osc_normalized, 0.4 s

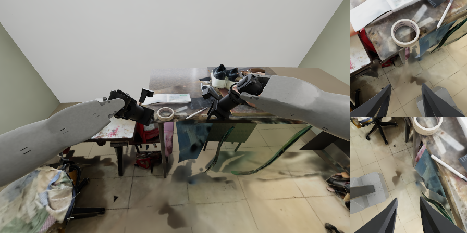R 589 -109 134, 18 47 -87, 94 -34 1, 35. L 583 169 131, 51 -28 -81, -47 -88 0, 48. Base. Head 0 45. Camera 157 59 562, 71 -2 -70, -1 -100 2

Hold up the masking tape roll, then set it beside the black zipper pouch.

[0.000, 0.000, 0.000, 0.000, 0.000, 0.000, 0.22, 0.000, 0.000, 0.000, 0.000, 0.000, 0.000, -0.07, 0.126, 0.020, 0.000, 0.000, 0.000]
